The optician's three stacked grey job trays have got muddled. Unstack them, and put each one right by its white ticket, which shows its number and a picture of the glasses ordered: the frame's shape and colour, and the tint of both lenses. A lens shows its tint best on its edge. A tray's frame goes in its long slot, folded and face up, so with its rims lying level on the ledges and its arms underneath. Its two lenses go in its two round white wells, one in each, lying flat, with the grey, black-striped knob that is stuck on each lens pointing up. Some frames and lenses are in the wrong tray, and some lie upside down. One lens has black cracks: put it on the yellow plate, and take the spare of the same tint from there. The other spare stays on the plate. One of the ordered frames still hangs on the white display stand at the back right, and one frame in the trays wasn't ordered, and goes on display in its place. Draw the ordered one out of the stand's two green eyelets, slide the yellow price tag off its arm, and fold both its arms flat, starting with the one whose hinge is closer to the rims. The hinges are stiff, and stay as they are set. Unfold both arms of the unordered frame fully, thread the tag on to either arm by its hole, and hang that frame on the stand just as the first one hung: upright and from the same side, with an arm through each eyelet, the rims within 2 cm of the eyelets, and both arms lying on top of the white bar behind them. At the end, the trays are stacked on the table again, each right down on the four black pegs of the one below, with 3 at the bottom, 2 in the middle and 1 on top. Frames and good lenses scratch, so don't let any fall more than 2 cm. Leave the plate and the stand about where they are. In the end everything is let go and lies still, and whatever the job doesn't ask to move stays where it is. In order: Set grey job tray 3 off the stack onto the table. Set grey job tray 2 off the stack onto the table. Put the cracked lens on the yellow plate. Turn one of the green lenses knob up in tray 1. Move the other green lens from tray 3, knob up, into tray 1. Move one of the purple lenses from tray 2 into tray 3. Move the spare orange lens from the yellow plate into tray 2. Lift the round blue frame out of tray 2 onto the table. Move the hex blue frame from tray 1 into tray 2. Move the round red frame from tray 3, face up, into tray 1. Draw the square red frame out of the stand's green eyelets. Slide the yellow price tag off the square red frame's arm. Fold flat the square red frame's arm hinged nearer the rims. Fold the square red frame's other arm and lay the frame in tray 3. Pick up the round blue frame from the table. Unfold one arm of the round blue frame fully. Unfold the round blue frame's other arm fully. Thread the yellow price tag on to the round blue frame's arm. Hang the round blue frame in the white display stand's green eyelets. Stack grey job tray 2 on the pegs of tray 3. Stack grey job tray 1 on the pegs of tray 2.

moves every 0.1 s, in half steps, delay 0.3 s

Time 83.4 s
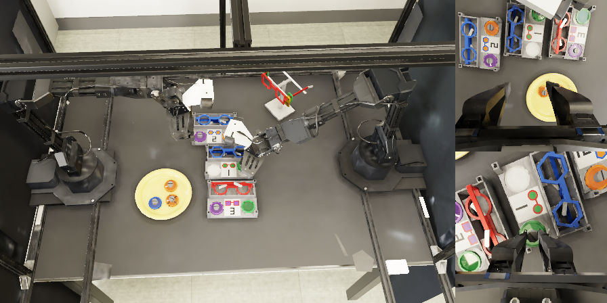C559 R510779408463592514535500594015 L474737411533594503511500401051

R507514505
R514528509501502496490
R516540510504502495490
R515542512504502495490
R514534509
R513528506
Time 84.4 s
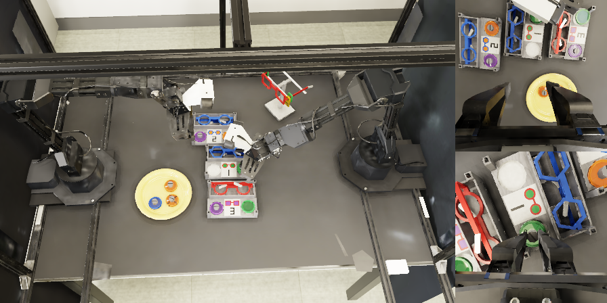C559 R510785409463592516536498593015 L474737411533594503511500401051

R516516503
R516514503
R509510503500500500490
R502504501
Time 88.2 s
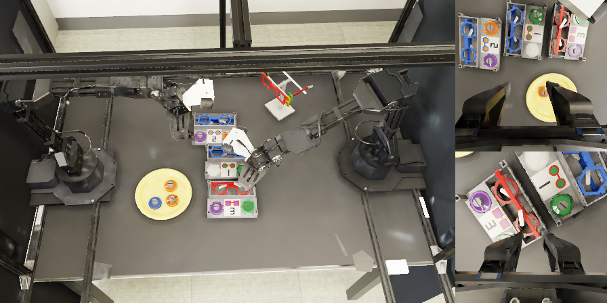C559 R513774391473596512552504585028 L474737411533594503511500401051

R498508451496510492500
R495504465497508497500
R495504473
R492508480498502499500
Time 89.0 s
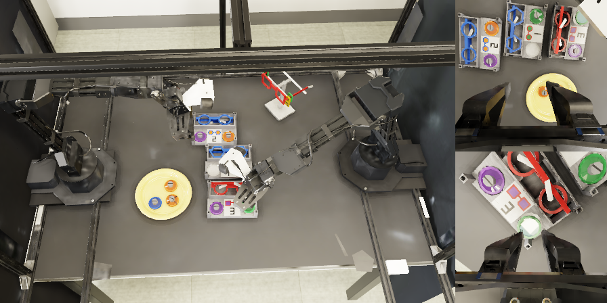C559 R515780378486598511562500578028 L474737411533594503511500401051

R493506483
R491500488
R493494491
R493490491
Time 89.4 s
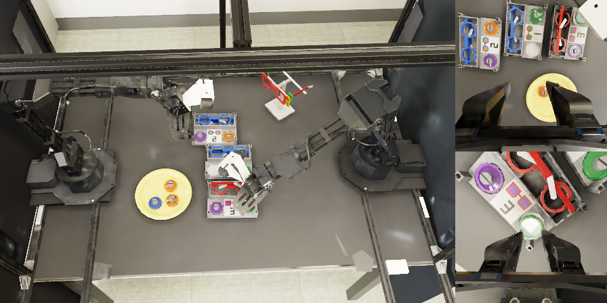C559 R515782376487599511563500577028 L474737411533594503511500401051

R492492493
R493492491
R490490492
R494494492
R495496496
R496496499
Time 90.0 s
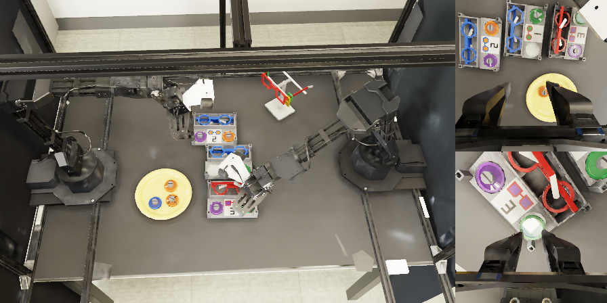C559 R515783376487599511563500577028 L474737411533594503511500401051

R501500498
hold
hold
hold
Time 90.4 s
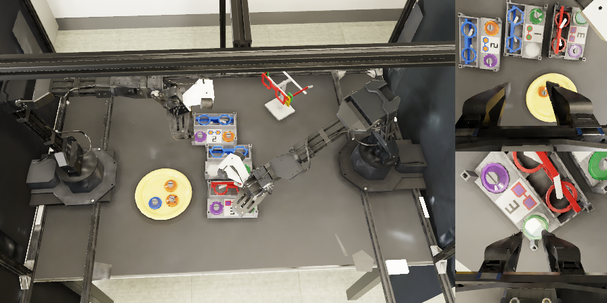C559 R514782375486598511563501578028 L474737411533594503511500401051

hold
R499500502501502498524
R500500500501500498524
R500500500498500499513
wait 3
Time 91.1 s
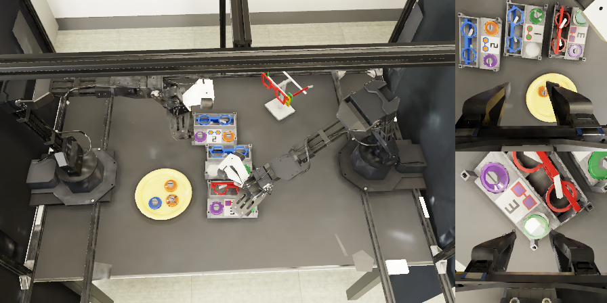C559 R514782375486598511563500577050 L474737411533594503511500401051

hold
R506508506501500498500
R512516508503500497500
R514530509
R510536508
R508532507
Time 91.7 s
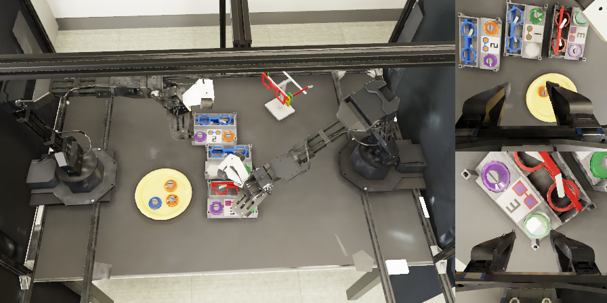C559 R514782374486599510563501577051 L474737411533594503511500401051

R506528506
R506526506
R506524508
R506520506
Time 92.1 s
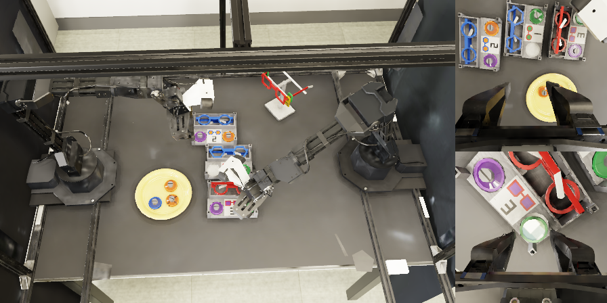C559 R515786375487599511563500578051 L474737411533594503511500401051

R501510504
R494502500501502503500
R494500500
R496500499
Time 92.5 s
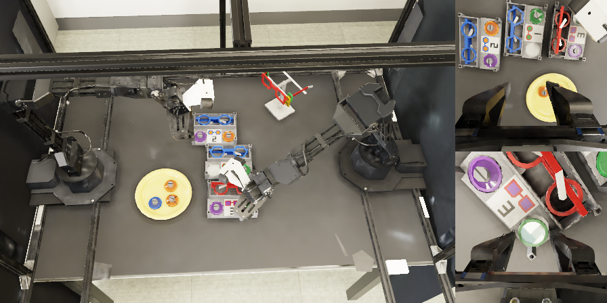C559 R515789375487599511563500578051 L474737411533594503511500401051

hold
hold
hold
R498500499500502500460 L500500500500500500477
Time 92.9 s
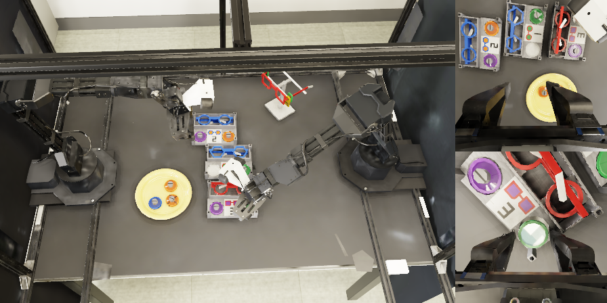C559 R515789375486598511563500578051 L474737411533594503511500401051

R498500499500500500460 L500500500500502500477
R498500499500500500460 L500500500500500500487
R497500501500502500460
R500500500500500500461
hold
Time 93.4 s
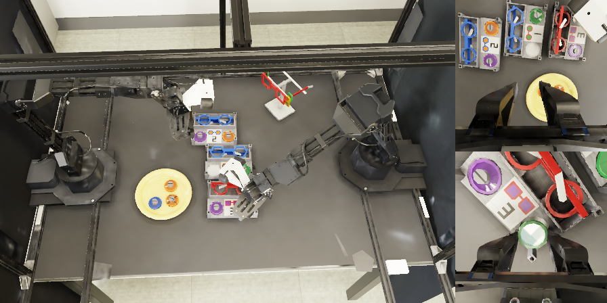C559 R514789375486598511563500577040 L474737411533594503511500401030

hold
R490480503499502502490 L498500495500502489500
R483462505496502505490 L497498490500504477500
R485438505496502505490 L498498487499504466500
R489416507495502507490 L505496487499504460500
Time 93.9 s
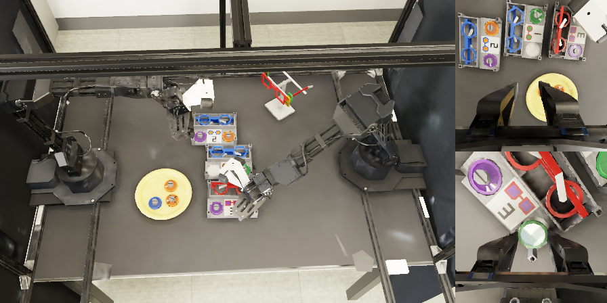C559 R514789375486598511564500577040 L474737411534594503511500401029

R497416509492494512490 L508496484501504456500
R500424511488488517490 L510498482501504456500
R499438516484486526490 L510498482501504456500
R498452518482484532490 L510498482501504456500
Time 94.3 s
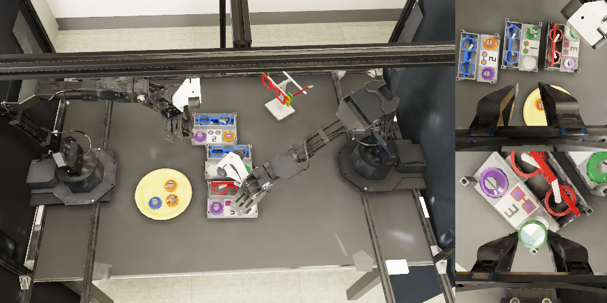C559 R513781376484598510564503577040 L475736409553585503510497401029

R494456517483482536490 L510500482501504454500
R492458516485482537490 L511502481499504453500
R492460518487482538490 L511502481499502455500
R493462519489484538490 L511502481499502455500
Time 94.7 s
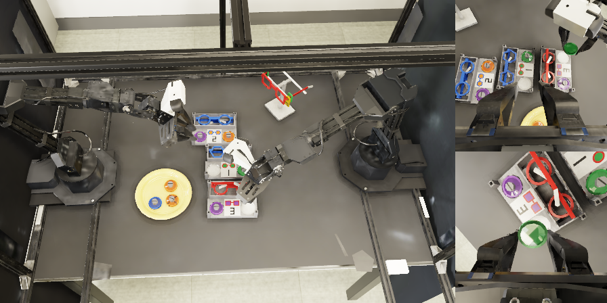C559 R512770378468595499555519581040 L477735407575566502508495400029

R492462518490486541490 L510510478502502458500
R492462516492486542490 L512516479501502462500
R494464517496486541490 L511516481502500465500
R493464521498488542490 L511516481502500465500
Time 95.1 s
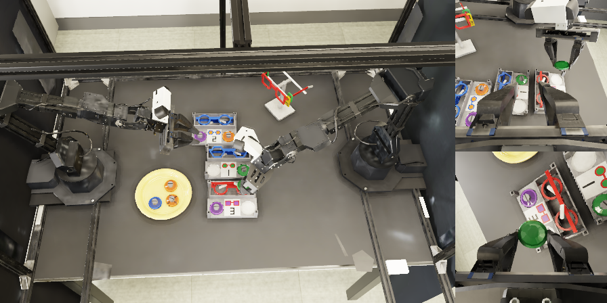C559 R509763380447584488539537585040 L480734404591542501505493400029

R493468519502490543490 L508514482504500465500
R491468520502492543490 L507512481504500465500
R494470517506492542490 L505512480505498468500
R493468519506494542490 L505514480505498468500
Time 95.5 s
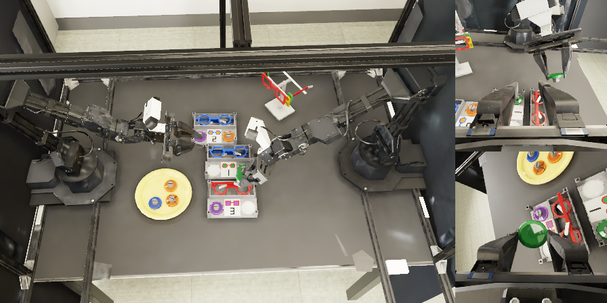C559 R507756383429568481521546586040 L482734401598519502503493400029

R493476521509498541490 L505514480507498468500
R492486523510500539490 L504516482509496469500
R491486525512502538490 L512508483511496470500
R491486525517502538490 L520500484511496470500
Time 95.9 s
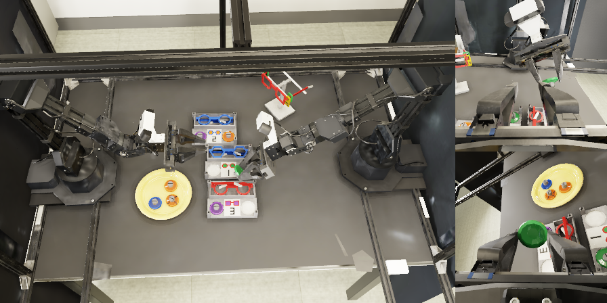C559 R505750385414547479503545589040 L484735398600497504504494400029

R493486525517504538490 L531494496507496479500
R494486523517504536490 L536492506504494489500
R495488521519506536490 L528496505503496497500
R494488517522508535490 L519496507
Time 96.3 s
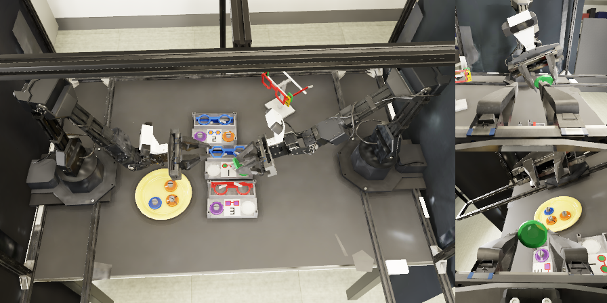C559 R503745388405526481492537592040 L487736395598479506506498400029

R495490520522510535490 L510500508
R495490520522512535490 L504502508
R497490516519512530490 L501504504
R497494509514510522490 L501504504
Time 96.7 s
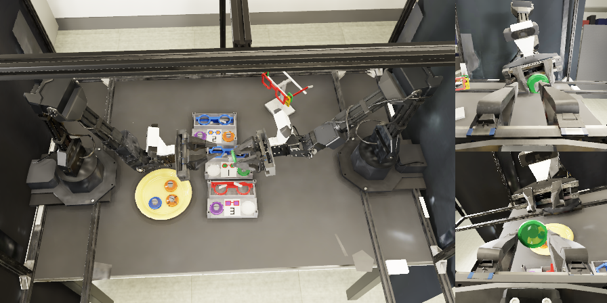C559 R501740392401504487488523597040 L492735395597476507507499400029

R498496506511508517490 L501504504
R496492505510506514490 L501502504
R495492502509504512490
R496492505511508517490
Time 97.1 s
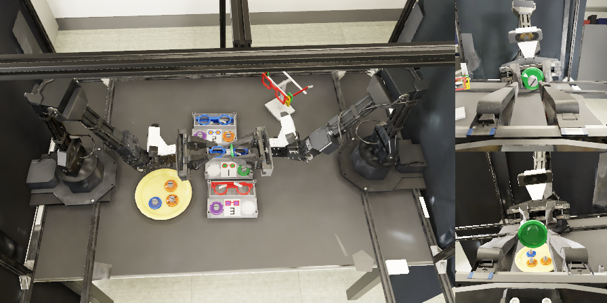C559 R500737395401488493491511599040 L492735396597476507507499400029

R495492509514510520490
R498496506510508514490
R499498502504504506490
hold
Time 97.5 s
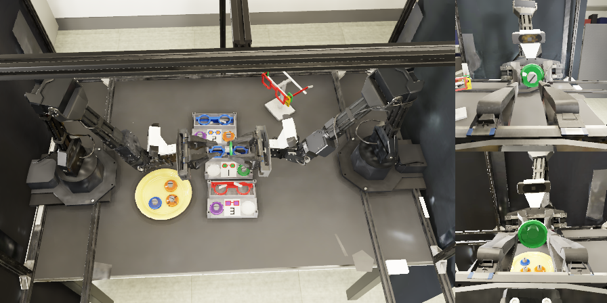C559 R499735396402479495494503600040 L492735396597476507507500400029

hold
hold
hold
R501504498
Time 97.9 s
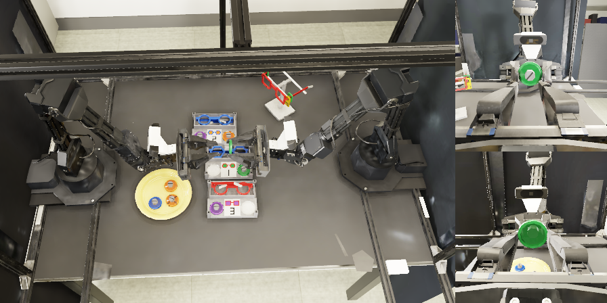C559 R499734396403475497497501600040 L492735396597476507507500400029

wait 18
L507496498
L513496498
L520494498
L519494500
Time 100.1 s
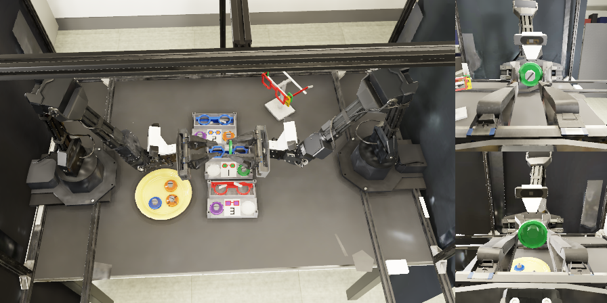C559 R499735396403475497497500600040 L492735396597476507507500400029

L519496500500498500500
L515496501
L516498501
L516498501498496499500
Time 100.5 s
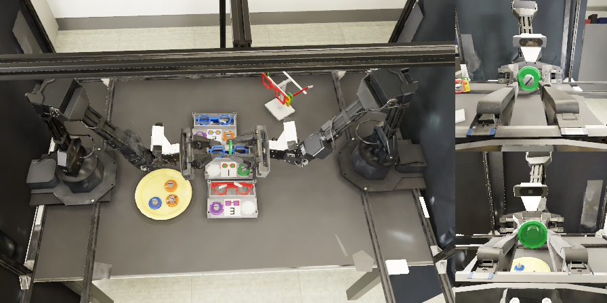C559 R499735396403475497497500600040 L495734396597476507507500400029

L516496503
L510498501
L506500500
hold
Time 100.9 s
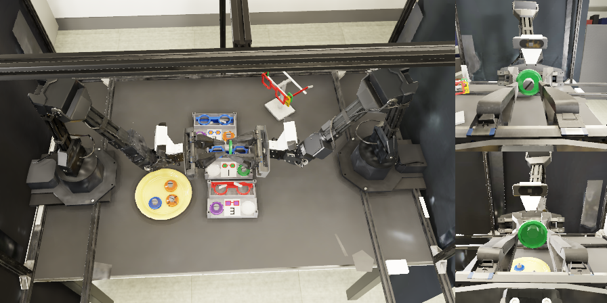C559 R499735396403475497497500600040 L497733396597475509509499400029

hold
hold
L501502498500500500472
L501500496500500500472
L501500498500500500485
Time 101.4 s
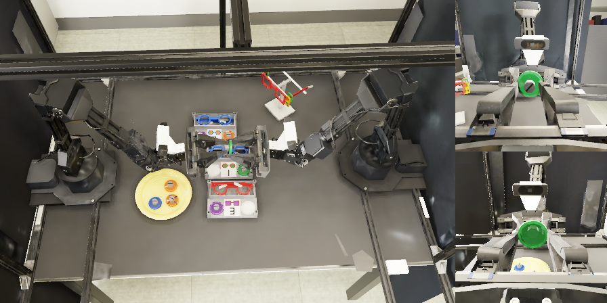C559 R499735396403475497497500600040 L498733396596475509509499400029

L500500500500500500486
L500502500499500502486
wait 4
R500500500500500500514
R500498500500500500512
R501500498500500500510
L499496497
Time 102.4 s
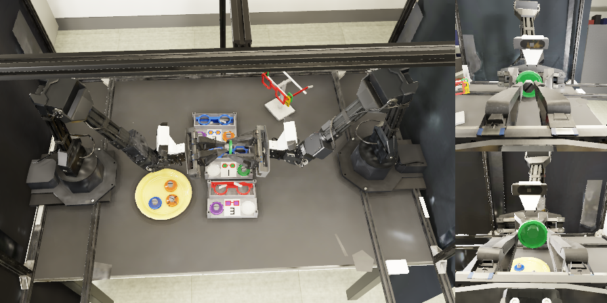C559 R499735396403475497497500600040 L498733396597476509509499400015

hold
L500496500
R517502500 L482500496500502500490
R536504500499498497500 L467502493499504502490
R540500506498496487500 L464512500494506513490
R538496513499496478500 L471518509488508523490
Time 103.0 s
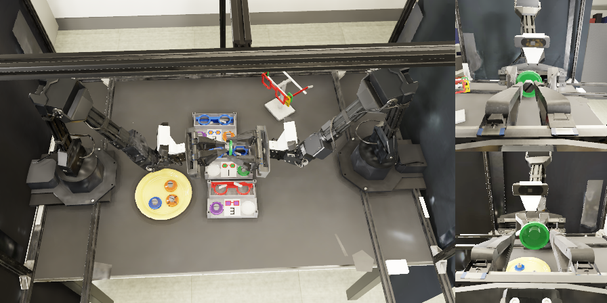C559 R499735396403475497497500600051 L498733397597477510510499400015

R531498515498496470500 L487520514485510531490
R527498514497494465500 L495518521484508535490
R521492514495494465500 L497526522484506539490
R517488512497494465500 L497534520486506542490
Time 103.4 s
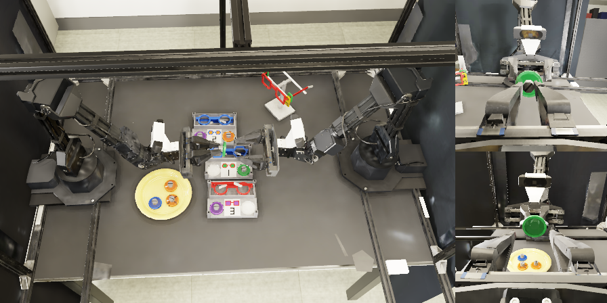C559 R505735396401484494494501600051 L494734396599484506506494400015

R519490511499496466500 L498538518487504544490
R518490510499496466500 L497538522489500545490
R518490510500496464500 L495538520491500544490
R518492510502498463500 L497538520493498544490
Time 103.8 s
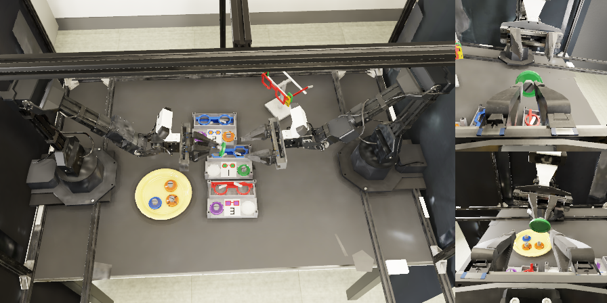C559 R510734397401506490490503599051 L493739399600509502504485401015

R519494511504498463500 L498544523495496545490
R518494510502498463500 L498548518495496545490
R517494512503498461500 L497548520495494545490
R517494512506498460500 L495550520497492545490
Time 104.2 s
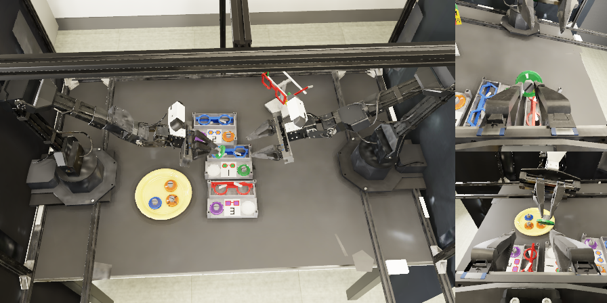C559 R514735397405529487487504599051 L492747402593536501508480402015

R517500512508500458500 L495548521499492544490
R515508512509500456500 L495546520499492544490
R515506505509498456500 L495548520501490545490
R516504501509498456500 L497546520502488543490
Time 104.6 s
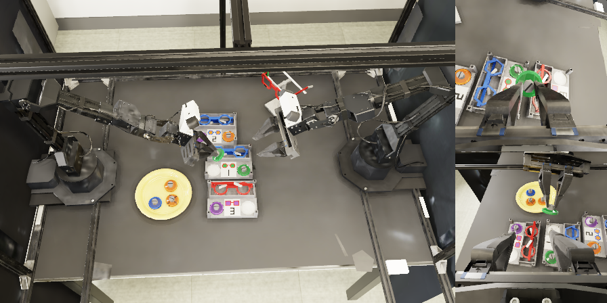C559 R519736398416553485485505599051 L491755404580560502517480403015

R516502503508500458500 L496548518506490544490
R514500503508500458500 L496548518506490544490
R512500502508500465500 L492548512506490538490
R508500503505500472500 L489544507505492529490
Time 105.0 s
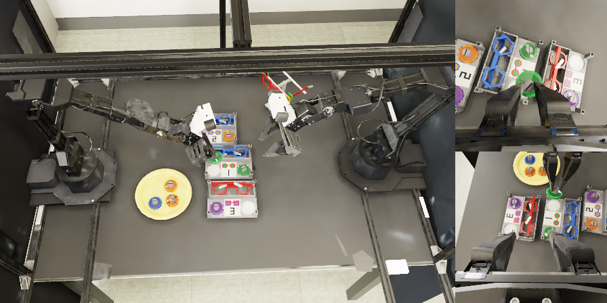C559 R523738399434574487484503599051 L490763407561579506527487405015

R506498502505500479500 L489538502505496523490
R500496500504502482500 L491530501502498518490
R498494499502500488500 L496522501502498511490
R496494499501500492500 L500516500
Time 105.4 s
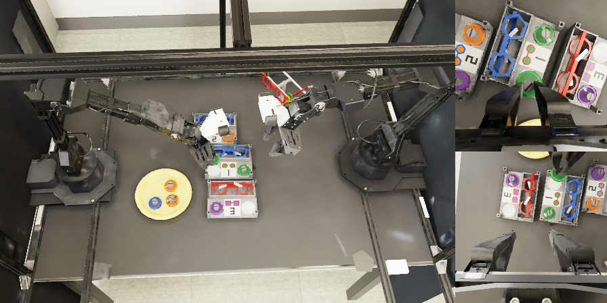C559 R526739399452587491484502599051 L488772410542590511535496406015

R496494501501502492500 L507514498
R497496501501502492500 L509514499
R496496499503500492500 L510514497
R497496501503500492500 L511512498
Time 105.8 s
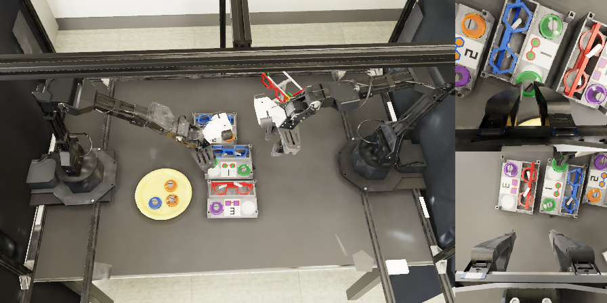C559 R527739399460591492484501599051 L487776410535593513536499407015

R496494499503500492500 L509510499
R494494498 L507504498
R492494499 L505500498
R492492499 L504498499
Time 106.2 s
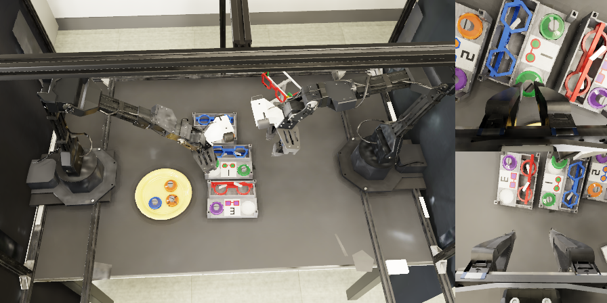C559 R528740400465593494484500599051 L488779410535593513536500407015

R494494500 L504498499
R492494499 L503498499
R494494500
R496496501
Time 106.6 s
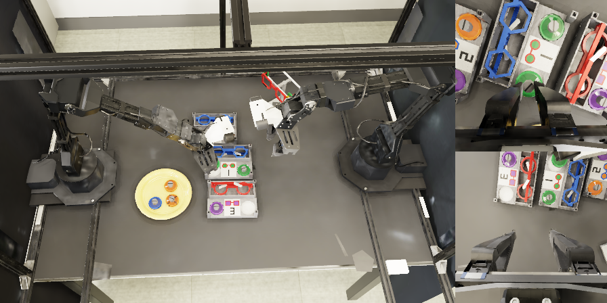C559 R528740399467594494483500599051 L489779410535593513536499407015

hold
hold
hold
hold
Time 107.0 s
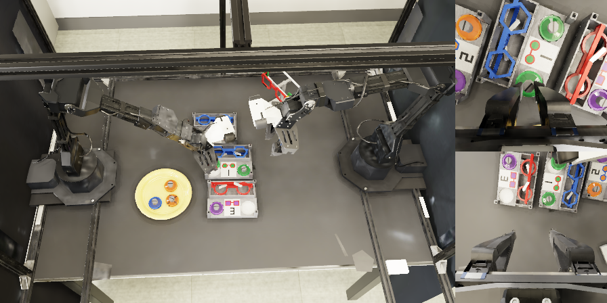C559 R528739399466594494484500599051 L489779410535593513536500407015

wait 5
L494516500501500503490
L488530498499500504490
L489526496
L489528496
L490530499
L490526499
